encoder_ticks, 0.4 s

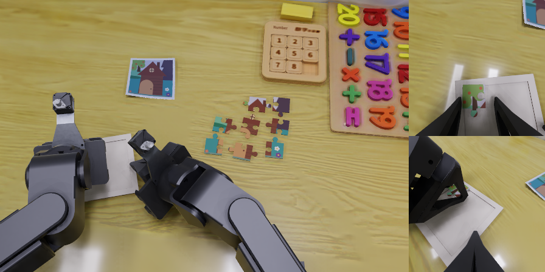R joints -21 1 37 -75 -13 23 32, 455 112 15, 47 72 -51, 84 -54 1, 0. L joints 25 -27 -50 96 33 57 -58, 468 203 17, 58 10 -81, 18 -98 1, 42. Camera 108 -27 760, 49 4 -87, 8 -100 0
1808,2061,2465,1197,1898,2306,2408,0,2328,1741,1482,3144,2422,2696,1391,42

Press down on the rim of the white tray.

1810,2061,2466,1199,1898,2303,2422,0,2349,1736,1471,3152,2402,2711,1353,44
